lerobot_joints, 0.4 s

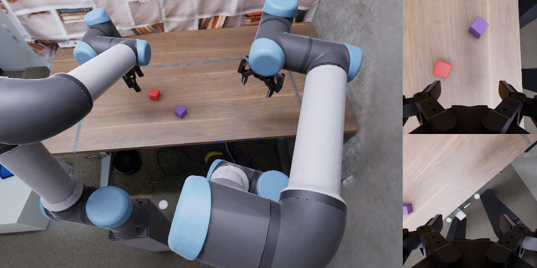R joints -203 -117 117 -88 -89 19, 322 -240 312, -2 2 -100, -67 -74 0, 85. L joints -194 -80 106 -112 -107 79, 508 187 180, -14 -26 -96, -99 5 13, 85. Camera -177 -26 946, 48 -2 -88, -9 -100 -2
{"right_j1.pos": -203.3, "right_j2.pos": -117.4, "right_j3.pos": 117.0, "right_j4.pos": -88.3, "right_j5.pos": -89.4, "right_j6.pos": 18.6, "right_grip.pos": 100, "left_j1.pos": -194.0, "left_j2.pos": -79.7, "left_j3.pos": 106.5, "left_j4.pos": -112.4, "left_j5.pos": -106.6, "left_j6.pos": 78.6, "left_grip.pos": 100}

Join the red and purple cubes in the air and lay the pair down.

{"right_j1.pos": -203.3, "right_j2.pos": -117.4, "right_j3.pos": 117.0, "right_j4.pos": -88.3, "right_j5.pos": -89.4, "right_j6.pos": 18.6, "right_grip.pos": 100, "left_j1.pos": -190.9, "left_j2.pos": -67.7, "left_j3.pos": 103.4, "left_j4.pos": -119.9, "left_j5.pos": -112.4, "left_j6.pos": 98.6, "left_grip.pos": 100}
